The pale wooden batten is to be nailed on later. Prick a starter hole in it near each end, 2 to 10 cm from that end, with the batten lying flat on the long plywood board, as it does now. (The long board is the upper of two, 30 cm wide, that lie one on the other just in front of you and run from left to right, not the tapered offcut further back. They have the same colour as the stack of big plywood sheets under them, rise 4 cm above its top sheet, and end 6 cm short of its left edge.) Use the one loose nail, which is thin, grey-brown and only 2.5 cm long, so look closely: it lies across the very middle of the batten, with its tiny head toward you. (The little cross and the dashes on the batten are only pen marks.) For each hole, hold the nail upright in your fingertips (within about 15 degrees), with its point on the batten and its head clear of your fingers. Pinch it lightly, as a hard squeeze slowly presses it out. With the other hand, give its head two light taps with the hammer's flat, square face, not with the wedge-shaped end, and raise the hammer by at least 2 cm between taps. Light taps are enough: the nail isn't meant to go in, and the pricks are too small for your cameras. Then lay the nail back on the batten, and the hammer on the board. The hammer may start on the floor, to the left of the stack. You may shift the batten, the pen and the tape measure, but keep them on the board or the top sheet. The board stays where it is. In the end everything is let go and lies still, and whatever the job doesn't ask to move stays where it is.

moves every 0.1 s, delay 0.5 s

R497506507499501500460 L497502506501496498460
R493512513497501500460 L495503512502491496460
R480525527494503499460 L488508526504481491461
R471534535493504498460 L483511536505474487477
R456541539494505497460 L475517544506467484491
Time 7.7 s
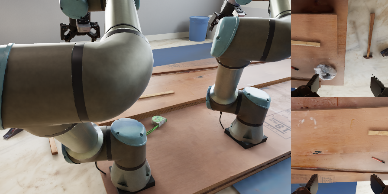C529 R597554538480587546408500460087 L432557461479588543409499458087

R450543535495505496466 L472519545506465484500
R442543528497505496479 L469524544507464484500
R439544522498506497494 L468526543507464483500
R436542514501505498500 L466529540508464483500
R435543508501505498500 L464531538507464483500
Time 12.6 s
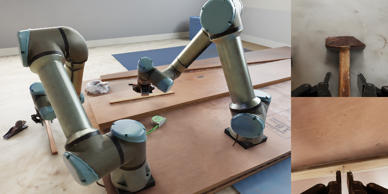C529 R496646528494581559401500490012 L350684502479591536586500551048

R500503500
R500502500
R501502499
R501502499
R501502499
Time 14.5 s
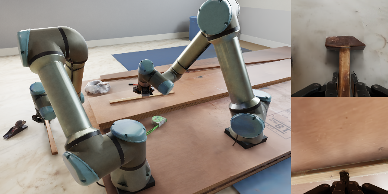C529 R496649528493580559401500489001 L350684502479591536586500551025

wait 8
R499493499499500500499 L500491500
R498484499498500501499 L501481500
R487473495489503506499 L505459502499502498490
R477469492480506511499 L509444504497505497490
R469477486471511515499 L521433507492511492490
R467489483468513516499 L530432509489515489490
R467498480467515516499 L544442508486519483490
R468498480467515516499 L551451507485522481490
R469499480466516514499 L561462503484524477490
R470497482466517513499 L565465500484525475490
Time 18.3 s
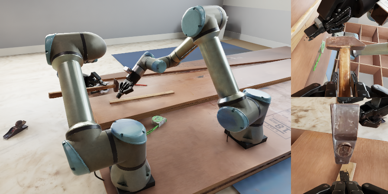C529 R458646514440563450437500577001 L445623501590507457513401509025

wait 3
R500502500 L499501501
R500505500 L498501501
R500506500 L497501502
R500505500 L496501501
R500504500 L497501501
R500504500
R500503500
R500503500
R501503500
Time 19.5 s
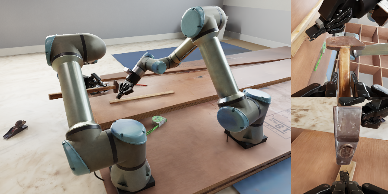C529 R458647514440563450437500577001 L445625502590507457512401510025

R501503500
R501503500
R501503500
R501503500
R501503500
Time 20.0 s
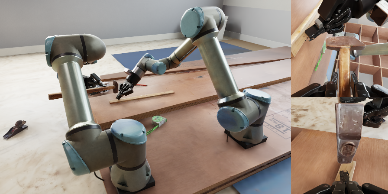C529 R458648514440562450437500577001 L444625502590507457513401510025

R501503500
R501503500
R501503500 L500517500
R501503500 L500534500
R501503500 L501531500
R501503500 L501513500
R501502500 L501484500
R501502500 L501466500
R501502500 L501468500
R501502500 L500485501
R501502500
R501502500
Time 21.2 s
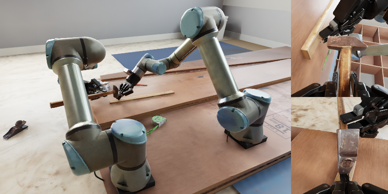C529 R458648514440562450437500577001 L444633502590507457512401510025

R501502500
R501502500
R501502500
R501502500
R501502500 L500518500
R501502500 L499537500
R501502500 L500533499
R501502500 L500515499
R501502500 L500485500
R501502500 L500467500
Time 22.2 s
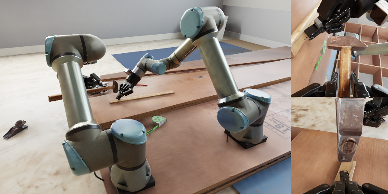C529 R458648514440562450437500577001 L444626502590507457513401510025

R501502500 L500469500
R501502500 L500485500
R501502500
R501502500
R501502500
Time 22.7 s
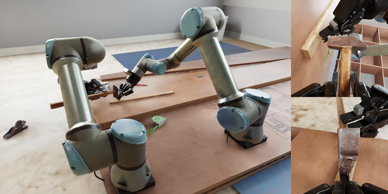C529 R458648514440562450437500577001 L444631502590507457512401510025

R501502500
R501502500
R501502500
R501493500 L501491500
R502485500 L501483500
R518476506 L518476506
R533472513 L534475512
R555481521 L556484519
R564491523 L565494522
R571498526 L572502524
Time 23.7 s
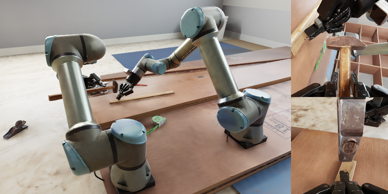C529 R458647514440562450437501577001 L444624502590507457512401510025

R571498526 L571502524
R571499526 L571502524
R572499525 L571502524
R571499525 L572502524
R571498525 L572502524
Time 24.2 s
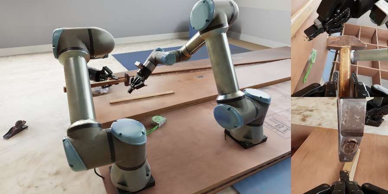C529 R481640522440563450437501577001 L467617510590507457512401510025

R568500524 L569503524
R566500523 L566504523
R551508518 L551513518
R539514514 L539520513
R522516508 L521520507
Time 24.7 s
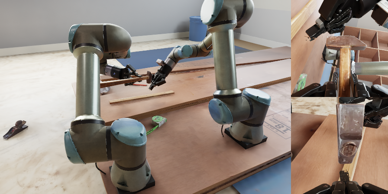C529 R510640532440562450437501577001 L497617520590507457513401510025

R515514505 L514516504
R505507502 L505509501
R503503501 L502506500
L500503500
L500502500
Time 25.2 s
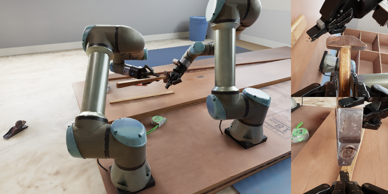C529 R534643541440563450437500577001 L521621529590507457513401510025

hold
hold
hold
R500502500 L500501500
R500505500 L499501500
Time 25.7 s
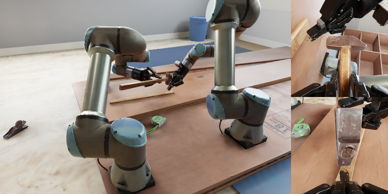C529 R537646542440563450437500577001 L523624529590507457513401510025

R500507500
R500507500 L499501500
R500505500
R500504500
R500503500
R500502500
hold
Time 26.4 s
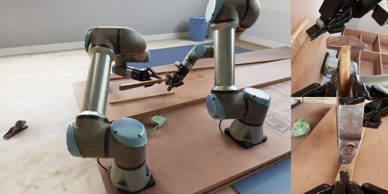C529 R537647542440563450437500577001 L523624529590507457513401510025

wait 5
L500517500
L500535500
L500531499
L500513499
L500484499
L500466499
L500468500
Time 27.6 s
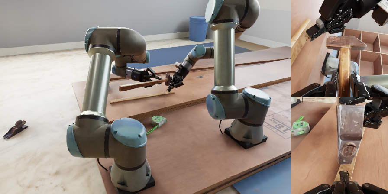C529 R537648542440563450437500577001 L523628530590507457513401510025

L500484500
L500498500
hold
hold
hold
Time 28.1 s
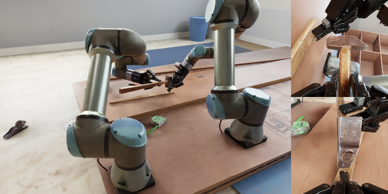C529 R537648542440563451437500577001 L523625529590507457513401510025

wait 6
L501517500
L501535500
L501532500
L501516500
L501485500
L501467500
L501469500
L501485501
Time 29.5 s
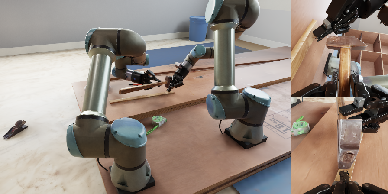C529 R537648542440563451437500577001 L523631529590507457513401509025

hold
hold
hold
hold
hold
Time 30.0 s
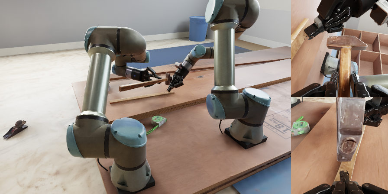C529 R537648542440563451437500577001 L523624529590507457513401510025

hold
L499492498501501500490
L498484496503502500490
R500493499501499500499 L493481488514508503490
R500485498501498499499 L488484482523513505490
R499477491508491495499 L482498481531516509490
R498475486515485491499 L479509486533515511490
R499485483522479487499 L476521496536513514490
R500497485524478486499 L475524503536512515490
R500507491526477486499 L473526514536510516490
R500507496527478486499 L473526520535508517490
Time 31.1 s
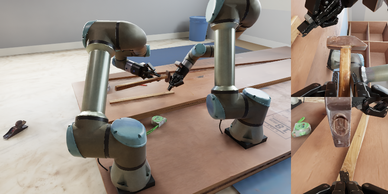C529 R537645541441564450435500576001 L520619525584520450517402489025

R499507501528480487499 L471524530536504517490
R498505503528482488499 L471523534536501517490
R495503506528484489499 L471520537534499515490
R494500508527485489499 L473519536532497514490
R492497508527487490499 L478520530526497511490
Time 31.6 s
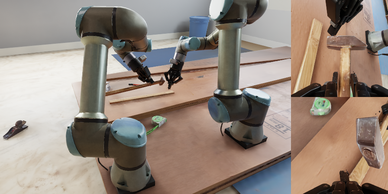C529 R537642535471588463414493550001 L509629526564565459529430435025

R492495508527488492499 L483523524522497509490
R491493506527490493499 L490523514513498505490
R491493505526491494499 L494523507507498503490
R491494503524493495499 L498518502
R491498501523495497499 L498515500
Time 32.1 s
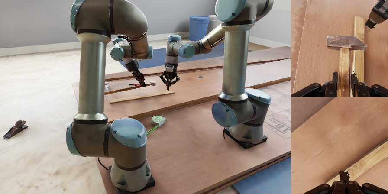C529 R536643538495600501402495522001 L496639542544590502540482410025

R493504499519497498499 L499509500
R494510498516497499499 L499505499
R497516498510498499499
R498518498507499499499
R499517498
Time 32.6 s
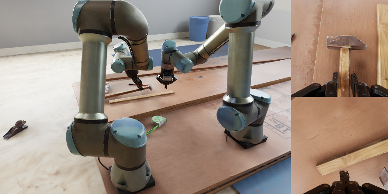C529 R532641541502591542400499506001 L493648547538591518544500410025

R499514498
R499508499
R499504499
R499501500
hold
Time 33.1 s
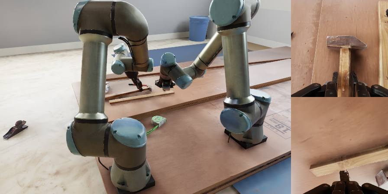C529 R530646540502580559400500503001 L493650547538591518544500410025

hold
R499500500500500500514 L500500500501500500523
R499500500500500500512 L500500500501500500523
R500500500500500500512 L500500500500500500523
L500499500500500500516
hold
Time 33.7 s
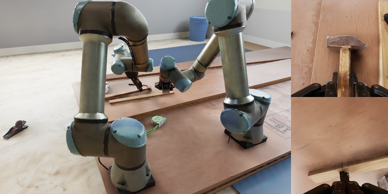C529 R530648540502581559400500503001 L492650547538591518544500410025

hold
hold
hold
hold
hold
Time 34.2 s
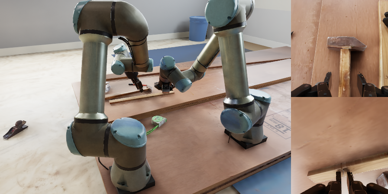C529 R530648540502580559400500503012 L492650547538591518544500410047

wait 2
R500491500 L500491500
R500482500 L500482500
R499460496 L498460499
R499445493 L495444498
R498440488 L492438497
R498446486 L491445496
R498462488 L493462497
R499473492 L495473498
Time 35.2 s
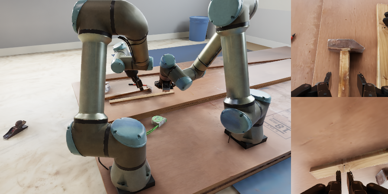C529 R530643540502581559400501503012 L492644547538591518544500410047

R499489496 L498489499
R499494498 L499495500
hold
hold
hold
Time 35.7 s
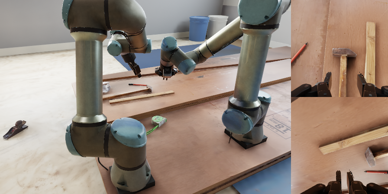C529 R530622535502581559400501503012 L489622545538591519544500410047

hold
hold
hold
hold
hold
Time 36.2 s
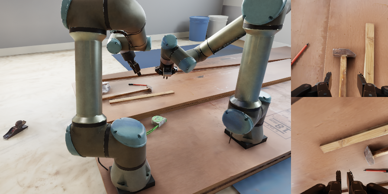C529 R530621534502581559400500503012 L489621545538591519544500410047

hold
hold
hold
hold
hold
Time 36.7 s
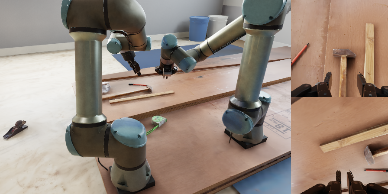C529 R530620534502581559400500503012 L489621545538591519544500410047

hold
hold
hold
hold
hold
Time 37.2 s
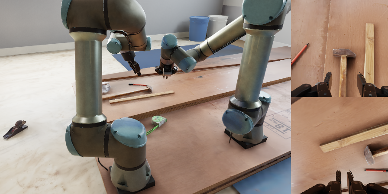C529 R530620534502581559400500503012 L489621545538591519544500410047

done
